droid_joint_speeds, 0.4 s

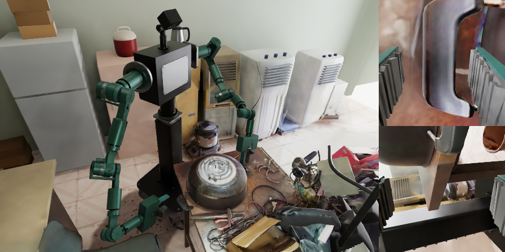R joints -96 56 131 -33 82 116 -50, 337 -466 32, 5 95 -30, -2 -30 -95, 63. L joints 34 105 -61 -35 -27 69 -25, 547 42 43, 14 -37 -92, -31 -90 31, 43. Torso joints 11. Base. Camera 868 -1000 1015, -48 67 -56, 82 58 0

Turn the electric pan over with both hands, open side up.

[0.00, 0.00, 0.00, 0.00, 0.00, 0.00, 0.00, 0.21, 0.01, 0.00, 0.02, 0.02, -0.01, -0.01, 0.00, 0.48, 0.000, 0.000, 0.000, 0.000]
